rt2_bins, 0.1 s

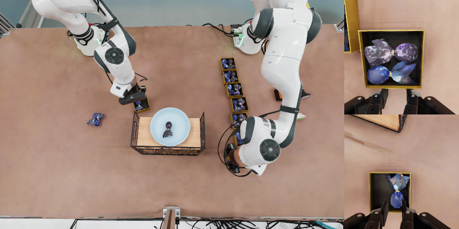R 412 -184 76, 4 1 -100, 32 -95 0, 26. L 734 292 22, 0 -11 -99, 100 9 -1, 34. Camera 825 29 934, -35 -2 -94, 0 100 -2

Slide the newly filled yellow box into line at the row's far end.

0 128 128 128 128 128 128 183 127 135 128 128 128 126 158
